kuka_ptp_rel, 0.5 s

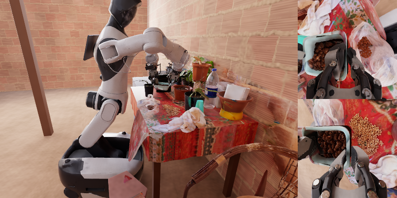R joints -154 63 148 -85 30 -27 57, 405 -41 218, -20 43 -88, 91 -26 -33, 10. L joints 158 46 -146 -128 36 -12 -16, 277 -11 214, 4 -68 -73, -91 27 -31, 2. Camera 224 -1278 549, 1 94 -34, 100 -1 0

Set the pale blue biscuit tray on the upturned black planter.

R: PTP_REL {A1 1.99, A2 -0.79, A3 0.51, A4 1.19, A5 2.56, A6 -1.87, A7 3.79}
R: GRIP(34.7)
L: PTP_REL {A1 0.09, A2 0.02, A3 0.13, A4 -0.02, A5 0.04, A6 0.00, A7 0.03}
L: GRIP(0.0)
